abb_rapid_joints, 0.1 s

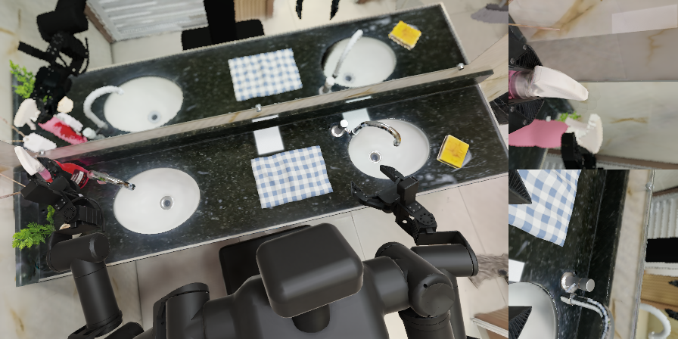R joints 62 -7 -47 -161 -30 41 28, 270 -330 154, 80 21 -56, 27 -96 1, 108. L joints 17 47 30 -113 60 24 37, 482 650 248, 78 60 -18, 61 -79 0, 33. Camera 155 65 1029, 22 -5 -97, -21 -98 0
T_ROB_R: MoveAbsJ [62.2,-7.2,-46.6,-160.9,-29.9,41.2,28.4], vmax, fine, tool0;
T_ROB_R: g_MoveTo 108.0;
T_ROB_L: MoveAbsJ [17.4,46.9,30.0,-112.8,59.8,23.6,36.8], vmax, fine, tool0;
T_ROB_L: g_MoveTo 32.7;

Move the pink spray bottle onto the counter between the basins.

T_ROB_L: MoveAbsJ [17.3,47.6,31.1,-113.5,60.9,24.9,37.5], vmax, fine, tool0;
T_ROB_L: g_MoveTo 15.4;
